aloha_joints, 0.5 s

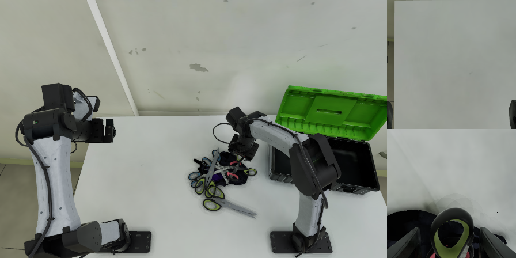R joints 29 114 81 -57 -1 59, 318 -130 36, 0 1 -100, -50 -87 -1, 49. L joints 13 77 98 -84 7 11, 274 350 302, 46 -2 -89, -1 -100 2, 98. Camera -98 35 918, 53 3 -85, 1 -100 -3
[0.224, 1.349, 1.710, -1.472, 0.124, 0.194, 1.00, 0.505, 1.986, 1.419, -1.004, -0.014, 1.026, 0.50]

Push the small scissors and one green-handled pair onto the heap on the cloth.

[0.224, 1.349, 1.710, -1.472, 0.124, 0.194, 1.00, 0.641, 1.967, 1.573, -1.186, -0.008, 0.805, 0.59]
